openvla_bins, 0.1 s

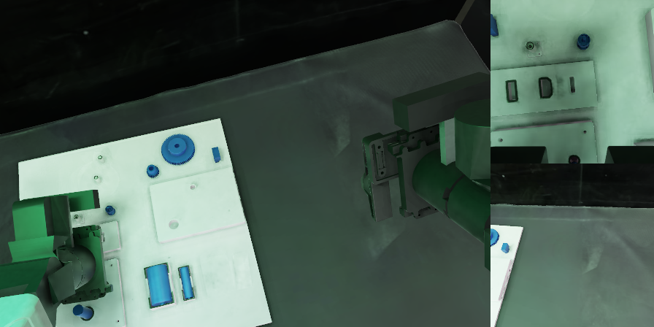R 186 17 563, -23 -37 90, 95 -30 12, 73. L -228 189 700, -3 7 100, 99 -14 4, 10. Camera 757, -2 -42 -91

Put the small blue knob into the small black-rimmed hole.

128 128 128 128 128 128 253 128 128 130 128 128 128 0
